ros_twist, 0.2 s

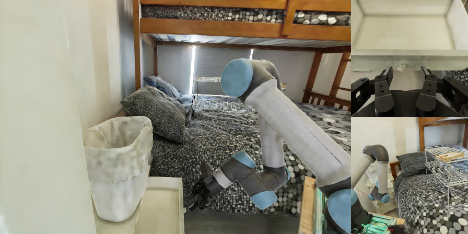R 474 158 -91, 51 44 -74, 66 -75 0, 48. Camera 182 630 475, 60 -73 -33, -76 -65 3

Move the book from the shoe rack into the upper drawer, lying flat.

twist: {linear: {x: 0.013, y: -0.117, z: 0.169}, angular: {x: 0.37, y: -0.07, z: -0.55}}
gripper: {position: 0.065}
